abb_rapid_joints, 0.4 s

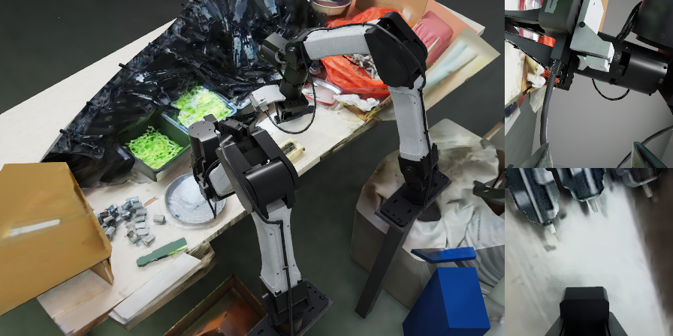R joints 6 114 80 -49 -6 -64, 390 -169 35, 11 12 -99, 94 -34 6, 18. L joints -15 109 45 53 68 -92, 348 -23 149, 13 -99 -8, 22 -5 97, 43. Camera -243 588 1083, 43 -44 -79, -70 -71 1
T_ROB_R: MoveAbsJ [6.0,114.1,80.4,-49.2,-6.4,-63.6], vmax, fine, tool0;
T_ROB_R: g_MoveTo 17.9;
T_ROB_L: MoveAbsJ [-14.7,108.5,44.5,52.6,67.7,-91.8], vmax, fine, tool0;
T_ROB_L: g_MoveTo 43.0;

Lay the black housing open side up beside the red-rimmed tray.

T_ROB_R: MoveAbsJ [6.0,114.5,84.3,-55.2,-6.2,-63.7], vmax, fine, tool0;
T_ROB_R: g_MoveTo 3.4;
T_ROB_L: g_MoveTo 44.1;
